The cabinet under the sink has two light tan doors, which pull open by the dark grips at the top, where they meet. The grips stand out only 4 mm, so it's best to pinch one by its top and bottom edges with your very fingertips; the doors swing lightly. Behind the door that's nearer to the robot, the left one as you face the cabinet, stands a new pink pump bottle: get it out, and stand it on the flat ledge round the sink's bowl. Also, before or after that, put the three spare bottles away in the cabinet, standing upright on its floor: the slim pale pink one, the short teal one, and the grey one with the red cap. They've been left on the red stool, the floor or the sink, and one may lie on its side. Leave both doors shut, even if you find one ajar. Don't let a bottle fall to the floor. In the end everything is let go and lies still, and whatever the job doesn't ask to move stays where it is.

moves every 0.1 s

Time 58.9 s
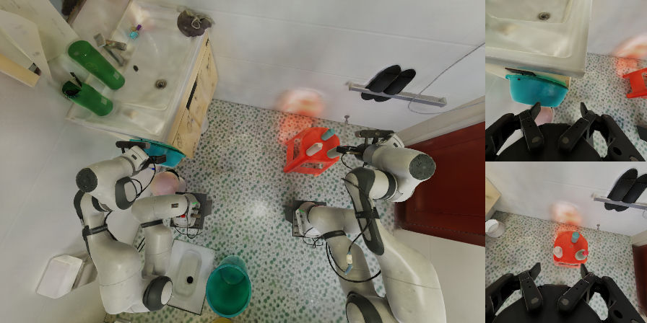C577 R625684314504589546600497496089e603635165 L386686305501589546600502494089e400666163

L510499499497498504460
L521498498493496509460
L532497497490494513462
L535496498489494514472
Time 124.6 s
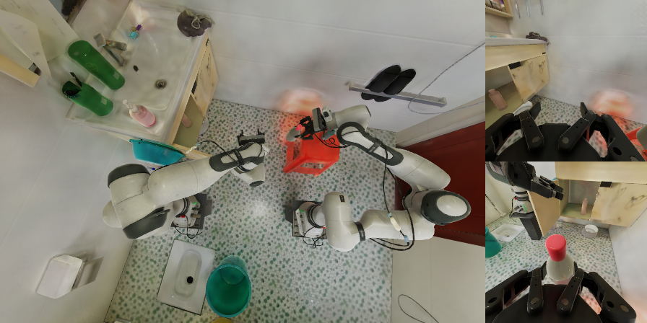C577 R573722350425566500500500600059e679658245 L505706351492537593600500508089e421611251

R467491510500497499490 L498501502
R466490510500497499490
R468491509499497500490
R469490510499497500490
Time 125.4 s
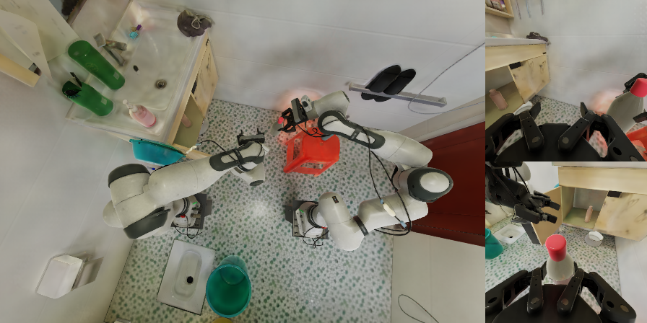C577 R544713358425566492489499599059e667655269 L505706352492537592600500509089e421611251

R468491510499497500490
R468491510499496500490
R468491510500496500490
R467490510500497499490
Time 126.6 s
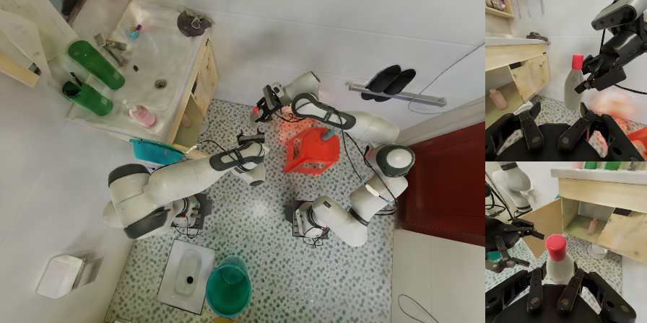C577 R510704367427566483477500597059e643655292 L505706351492537592600500509089e421611251

R485496504
R492497503500499500490
R494497503
R490496502500498500490
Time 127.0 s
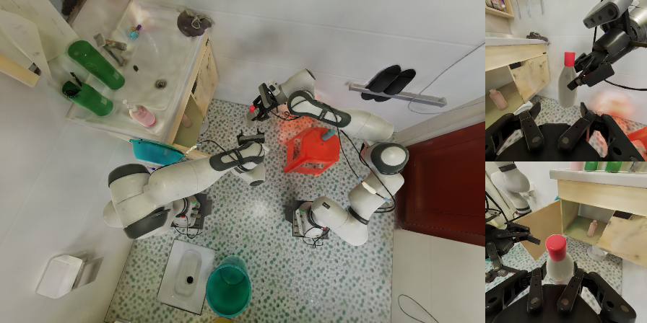C577 R505703368427566482476500597059e638656294 L505706351492537592600500509089e421611251

R490497502
R493497503
R494497502
R493497501
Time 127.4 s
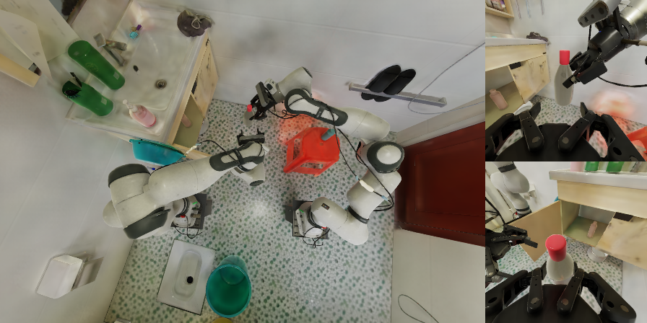C577 R502702369427566481475500597059e635656296 L505706351492537592600500509089e421611251

R493497501500499500490
R497498501
hold
hold
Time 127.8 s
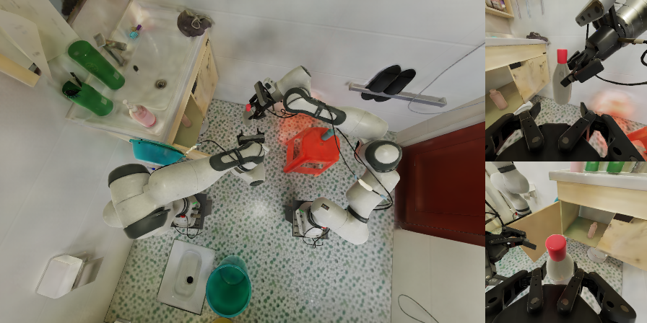C577 R501701370428566481474500597059e634656297 L505706351492537592600500509089e421611251

hold
hold
L499504509
L497508519500500501500
L497512527499500502500
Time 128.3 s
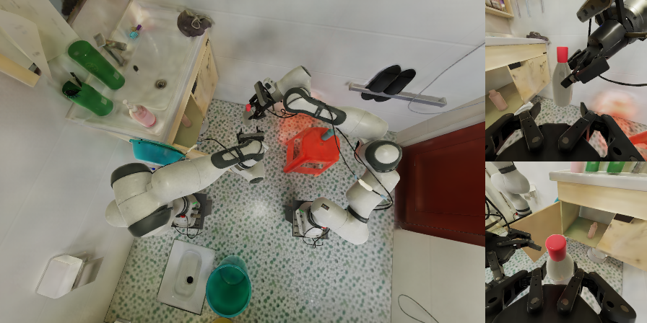C577 R501701369428566480474500597059e634656297 L503708356490537592600501510089e424612252

L498513527
L500506516
L500506514
L500505514
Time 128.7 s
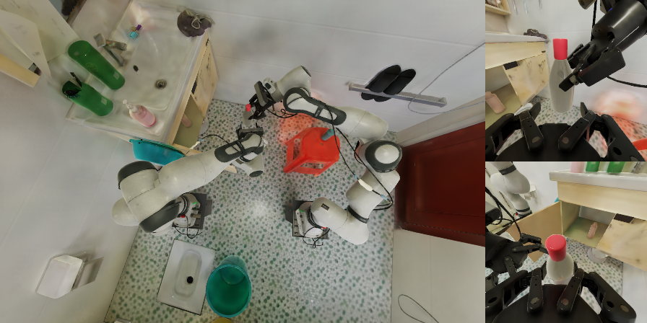C577 R501701369428566480474500597059e634656297 L503711363490538592599502510089e428614254

L499506516
L500506513
L500503509
L500503509
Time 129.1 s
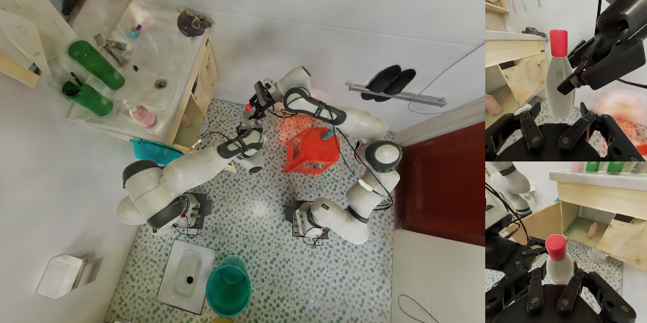C577 R501701369428566480474500597059e634656297 L502713368490538592599502510089e430615256

L500502507
L501501506
L500502506
L499503508
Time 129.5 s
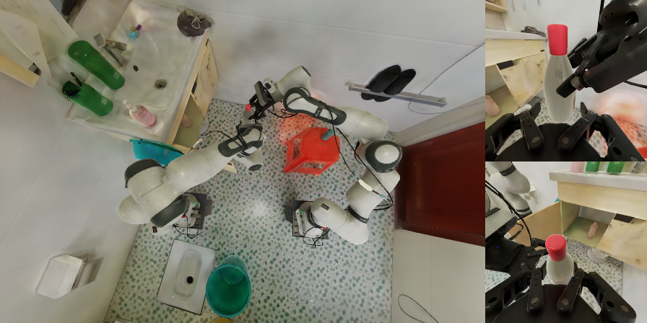C577 R501701369428566480474500597059e634656297 L502715371490538592599502510089e432616257

L500503508
L500501505
L501501503501501500460
L501500501501501500460
